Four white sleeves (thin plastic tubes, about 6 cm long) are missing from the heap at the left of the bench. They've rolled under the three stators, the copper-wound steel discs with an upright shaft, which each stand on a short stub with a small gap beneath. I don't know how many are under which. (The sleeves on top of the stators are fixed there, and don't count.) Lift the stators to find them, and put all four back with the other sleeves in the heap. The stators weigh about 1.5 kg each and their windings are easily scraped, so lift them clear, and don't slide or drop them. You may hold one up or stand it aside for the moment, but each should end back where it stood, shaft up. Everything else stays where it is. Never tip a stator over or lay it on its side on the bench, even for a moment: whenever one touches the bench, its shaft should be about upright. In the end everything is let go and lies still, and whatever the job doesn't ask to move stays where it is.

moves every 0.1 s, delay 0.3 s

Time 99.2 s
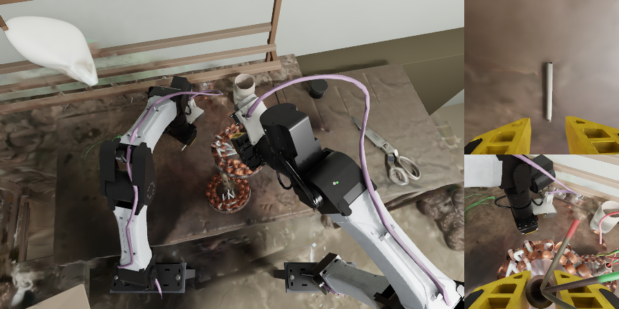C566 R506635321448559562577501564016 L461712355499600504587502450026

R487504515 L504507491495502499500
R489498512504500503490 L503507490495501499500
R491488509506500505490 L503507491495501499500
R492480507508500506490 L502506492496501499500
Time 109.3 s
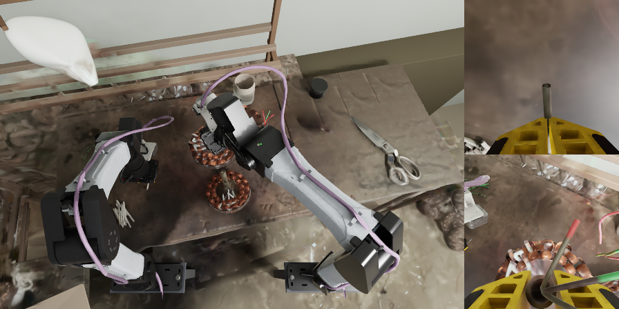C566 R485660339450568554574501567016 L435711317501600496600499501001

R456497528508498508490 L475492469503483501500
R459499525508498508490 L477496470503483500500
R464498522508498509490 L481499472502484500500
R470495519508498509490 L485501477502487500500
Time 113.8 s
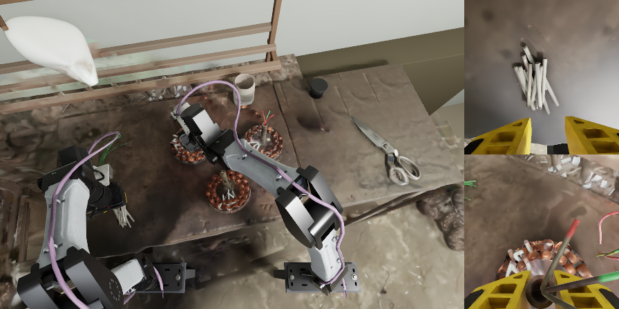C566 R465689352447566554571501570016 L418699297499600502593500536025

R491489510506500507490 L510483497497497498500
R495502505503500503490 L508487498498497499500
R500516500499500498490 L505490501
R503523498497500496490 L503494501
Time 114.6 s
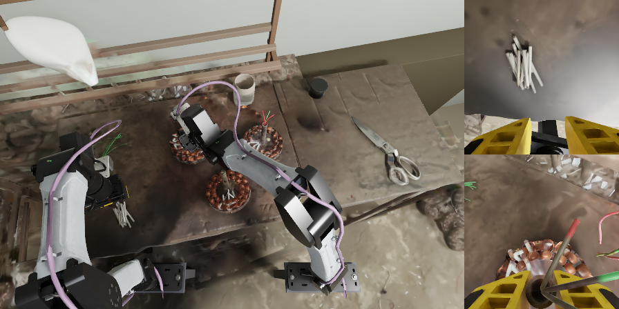C566 R465690352446565554571501570016 L423688298500600500593500538025

R519553483487500485490 L501497502
R518553483487500485490
R519553483487500485490
R519553484486500485490
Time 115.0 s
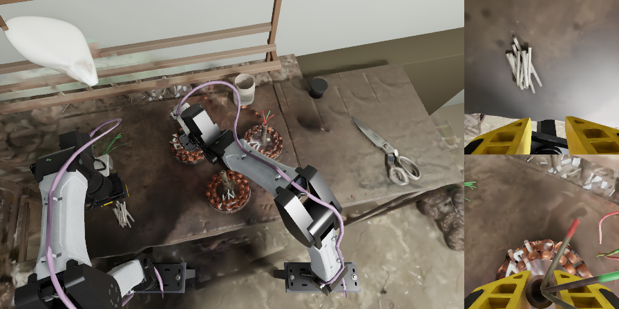C566 R465690352446565554571501570016 L423687298500600501592500538025

R519553484486500485490
R515544486489500488540
R512537488491500490540
R511532490492500491530
R513533490491500490500
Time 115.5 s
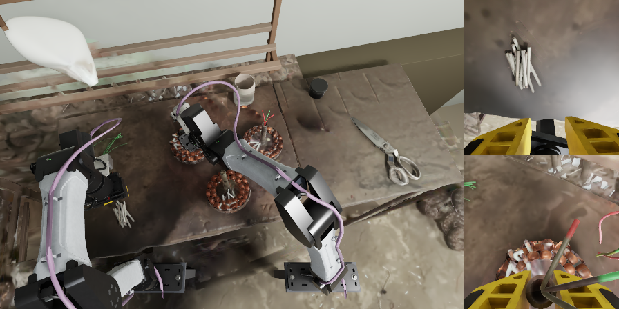C566 R465689352446565554571501570021 L423687298500600501592500539025

R513534489490500490500
R513534488490500489500
R514536487490500489500
R514536487490500489500
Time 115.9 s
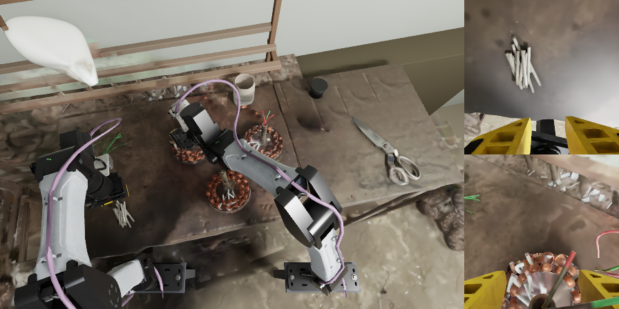C566 R463686354443560557571501570055 L423687298500600501592500539025

R514536487489500489500
R515536487489500488500
R515538486489500488500
R516540486488500487500
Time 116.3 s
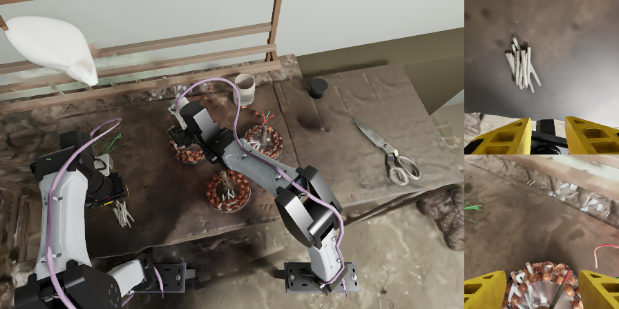C566 R462683355442556559571501570055 L423687298500600500592500539025

R516541485488500487500
R517542485488500486500
R517543485487500486500
R517543485487500486500
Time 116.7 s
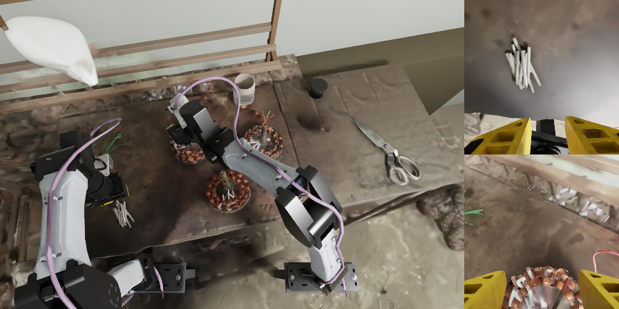C566 R461682356441555559571501570055 L423687298500600500592500539025

R517542485487500487500
R516540485488500487500
R514537486489500489500
R513534488491500490500
R511530490492500491500
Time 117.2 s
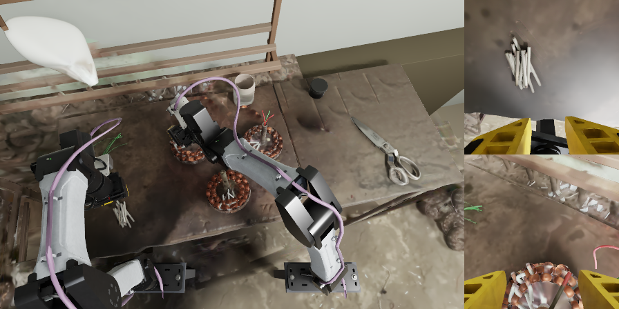C566 R462684355442557558571501570055 L423687298500600500592500539025

R509525492493500493500
R506517494495500495500
R503507496498500498500
hold
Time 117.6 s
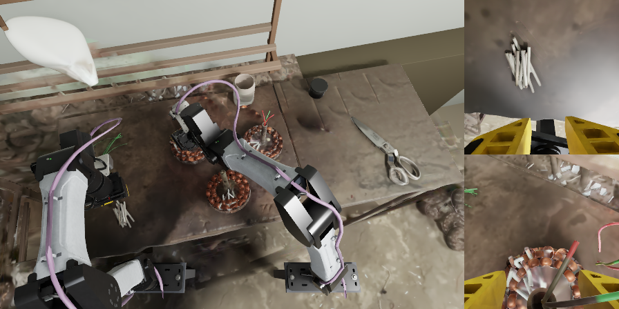C566 R464689353446564554571501570055 L423687298500600500592500539025

R500497501
R499495502
R499495501
R498495501
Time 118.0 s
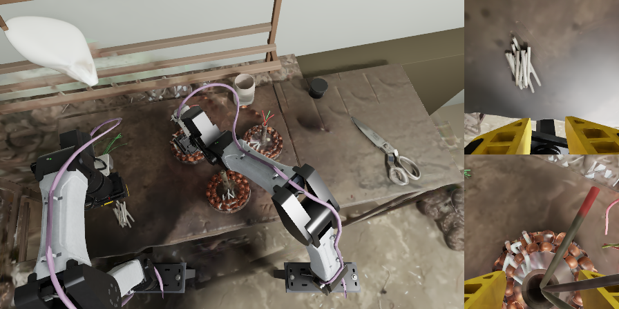C566 R466693352448568552571501570055 L423687298500600500592500539025

R499495501
R499495501
R499495501
R499495501
R499495501
R499496501
R502491498501500501515
R506487495501500501515
R514475487500500500508
R521460480
R525444476
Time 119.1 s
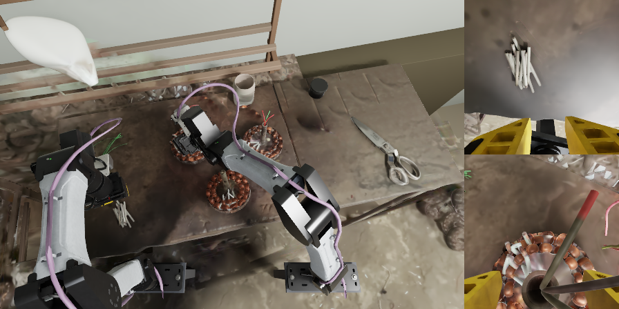C566 R466693352448568552571501570065 L423687298500600500592500539025

R528438474
R527442474
R527451474
R522468479497500496500
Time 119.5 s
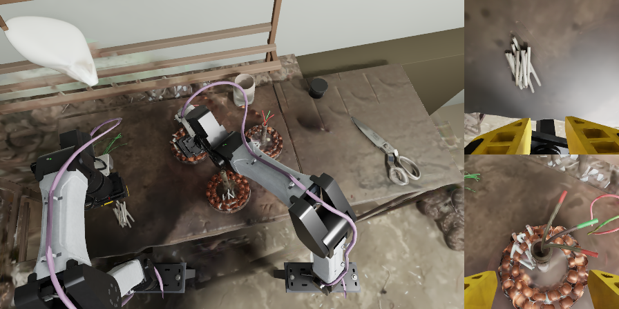C566 R471682346447567553571501570069 L423687298500600500592500539025

R517476485497500497500
R511485491498501498500
R507489494
R504490496
